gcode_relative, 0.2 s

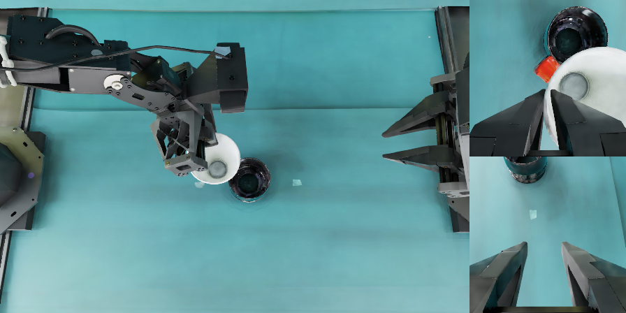R 17 -209 193, 5 72 -70, 100 -8 -1, 26. L 38 43 154, -9 -44 -89, -99 -9 14, 2. Camera -135 1 680, 27 2 -96, 1 -100 -2

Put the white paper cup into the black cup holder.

T1 G91 G1 X0.0 Y0.0 Z0.0 A0.0 B0.0 C0.0 S27.4
T2 G91 G1 X-3.4 Y-35.0 Z-8.9 A0.2 B0.1 C-0.8 S0.7
